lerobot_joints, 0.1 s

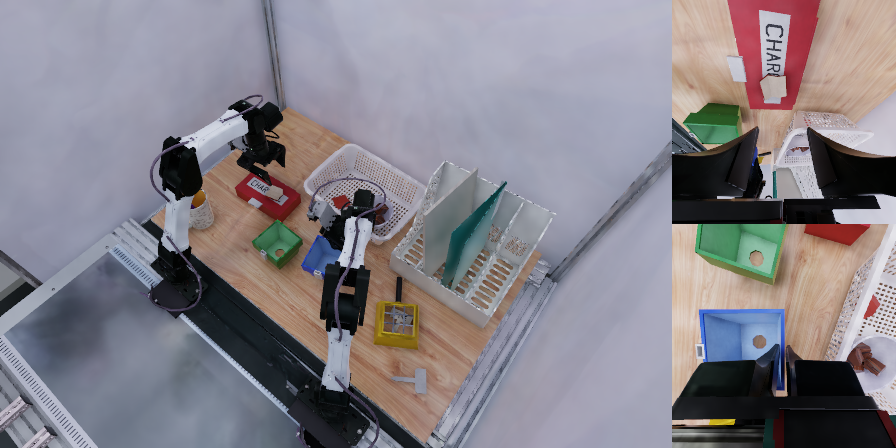R joints 29 116 96 -54 -36 -71, 348 -28 112, -10 62 -78, 97 24 7, 8. L joints 0 115 110 -80 -1 -99, 412 273 156, 8 2 -100, 98 16 8, 71. Camera -169 -454 1235, 43 35 -84, 63 -78 0
{"right_j1.pos": 28.9, "right_j2.pos": 115.9, "right_j3.pos": 96.2, "right_j4.pos": -54.4, "right_j5.pos": -35.8, "right_j6.pos": -70.8, "right_grip.pos": 10, "left_j1.pos": 0.0, "left_j2.pos": 115.3, "left_j3.pos": 110.2, "left_j4.pos": -79.6, "left_j5.pos": -0.9, "left_j6.pos": -99.3, "left_grip.pos": 85}

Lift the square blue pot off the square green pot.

{"right_j1.pos": 28.4, "right_j2.pos": 118.6, "right_j3.pos": 93.3, "right_j4.pos": -51.4, "right_j5.pos": -42.1, "right_j6.pos": -71.4, "right_grip.pos": 0, "left_j1.pos": 0.8, "left_j2.pos": 115.0, "left_j3.pos": 103.7, "left_j4.pos": -77.5, "left_j5.pos": 0.3, "left_j6.pos": -102.1, "left_grip.pos": 84}
